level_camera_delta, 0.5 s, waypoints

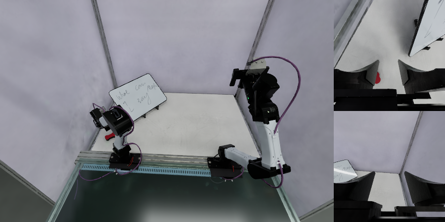R 368 361 691, 5 -26 96, 99 -13 -9, 88. L -385 834 806, -1 60 80, 84 -43 33, 57. Camera 894, 0 66 75, 100 0 0

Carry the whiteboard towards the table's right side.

R500500500 L508468560533521474501
